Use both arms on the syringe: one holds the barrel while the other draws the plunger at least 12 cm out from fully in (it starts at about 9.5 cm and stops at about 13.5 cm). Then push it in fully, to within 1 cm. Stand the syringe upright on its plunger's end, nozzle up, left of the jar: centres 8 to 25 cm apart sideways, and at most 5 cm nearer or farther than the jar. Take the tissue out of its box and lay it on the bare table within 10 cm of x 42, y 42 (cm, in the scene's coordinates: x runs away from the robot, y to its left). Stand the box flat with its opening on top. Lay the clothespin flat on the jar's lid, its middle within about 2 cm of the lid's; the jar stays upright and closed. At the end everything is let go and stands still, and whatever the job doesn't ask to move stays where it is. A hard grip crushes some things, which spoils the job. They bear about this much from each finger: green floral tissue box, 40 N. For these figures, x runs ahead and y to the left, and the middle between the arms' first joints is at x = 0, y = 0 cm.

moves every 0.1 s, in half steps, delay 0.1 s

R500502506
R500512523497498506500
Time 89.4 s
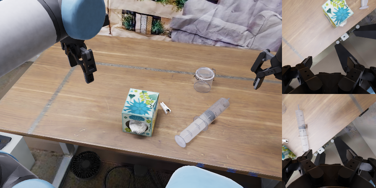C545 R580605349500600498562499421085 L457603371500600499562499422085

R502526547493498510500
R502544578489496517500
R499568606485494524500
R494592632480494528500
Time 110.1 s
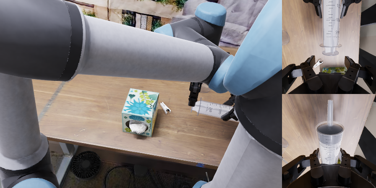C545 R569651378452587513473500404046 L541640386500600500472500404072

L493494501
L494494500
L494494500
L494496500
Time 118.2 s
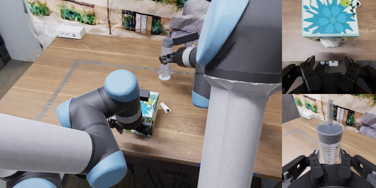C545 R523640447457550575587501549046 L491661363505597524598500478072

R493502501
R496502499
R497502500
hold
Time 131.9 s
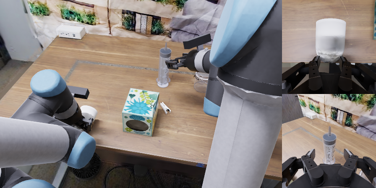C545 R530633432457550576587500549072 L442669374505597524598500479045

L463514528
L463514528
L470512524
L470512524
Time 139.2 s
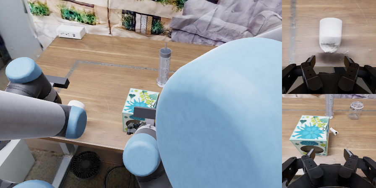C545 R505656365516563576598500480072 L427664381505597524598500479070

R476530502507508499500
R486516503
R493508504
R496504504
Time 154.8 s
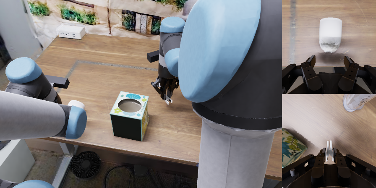C545 R522658407500600499589500545018 L427664381505597524598500479070

R500444503
R500454503
R500462503
R500472503
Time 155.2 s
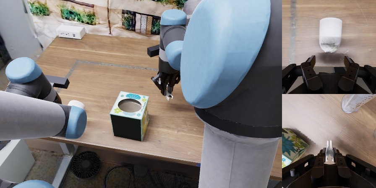C545 R522653407500600499589500545018 L427664381505597524598500479070

R500480503
R500486503
R500490503
R500490503
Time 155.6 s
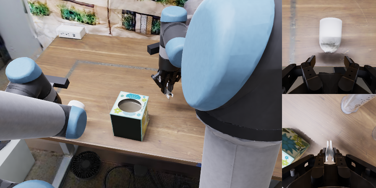C545 R522652407500600499589500545018 L427664381505597524598500479070

R501492501
R501494501
hold
hold
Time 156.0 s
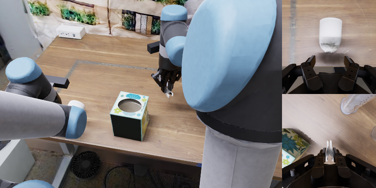C545 R522651407500600499589500545018 L427664381505597524598500479070

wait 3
R521498524500504500490
R581490580500516500490
R661480645500530500490
R651484635500528500490
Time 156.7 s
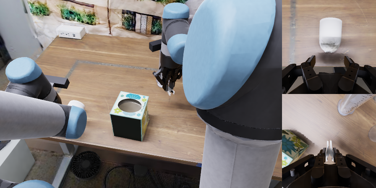C545 R527649413500600500591500542018 L427664381505597524598500479070

R712480664500536500490
R665486621500528500490
R697486625500530500490
R680490602500528500490
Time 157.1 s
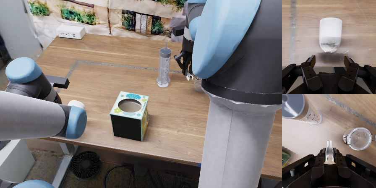C545 R552646433500600501596500528018 L427664381505597524598500479070

R639496576500520500490
R594500548497514500490
R551504525497508500490
R526506511
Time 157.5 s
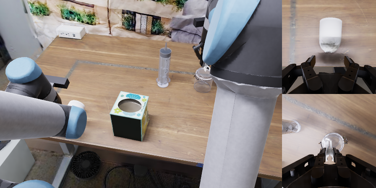C545 R565645440500600501598500521018 L427664381505597524598500479070

R511506506
R506506503
R503506500
R501504499
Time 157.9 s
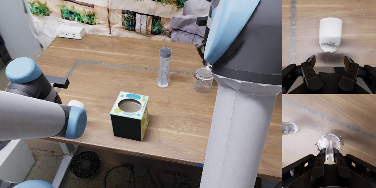C545 R567646440500600500598500520018 L427664381505597524598500479070

hold
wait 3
R499512499
R499524499
R501536499
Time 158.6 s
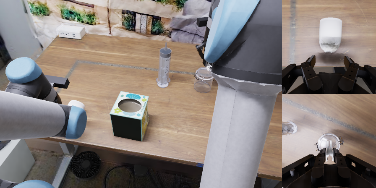C545 R567646440500600499598500520018 L427664381505597524598500479070

R501542499
R501540499
R501534499
R501528499500500500522
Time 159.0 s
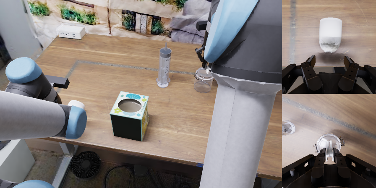C545 R567651440500600500598500520018 L427664381505597524598500479070

R500520500500500500522
R500514500500500500522
R500510500500500500522
R500506500500500500520
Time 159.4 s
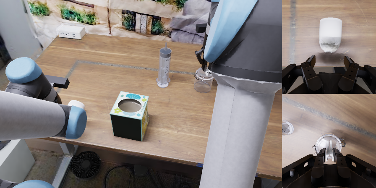C545 R567653440500600500598500520037 L427664381505597524598500479070

R499506499500500500506
R499492499
R499478499
R500466500
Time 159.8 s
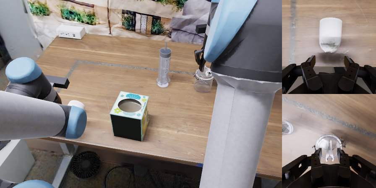C545 R567653440500600499598500520039 L427664381505597524598500479070

R500454500
R501446501
R500440503
R500438503
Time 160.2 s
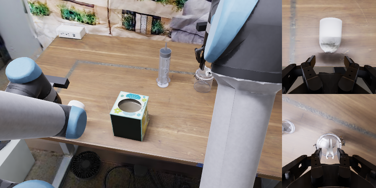C545 R567649440500600499598500520040 L427664381505597524598500479070

R500438503
R500446503
R500456503
R500468503
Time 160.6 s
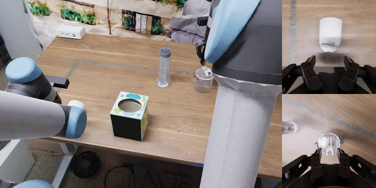C545 R567644440500600499598500520040 L427664381505597524598500479070

R500476503
R500482503
R500484503
R500486503
